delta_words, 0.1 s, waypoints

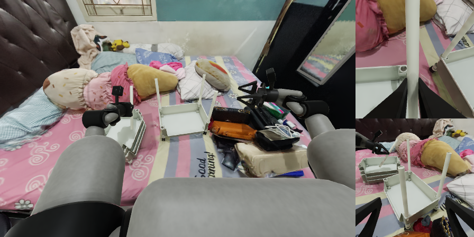R 291 316 466, -91 15 38, 39 1 92, 89. L -250 420 488, 17 50 85, 98 -11 -14, 14. Base. Camera 644, 0 72 69, 100 0 0

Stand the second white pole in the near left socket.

R right 0 tipaway 0 L right 63 up 24 tipaway 15 ccw 1 tipright 6 close 14 B500500499
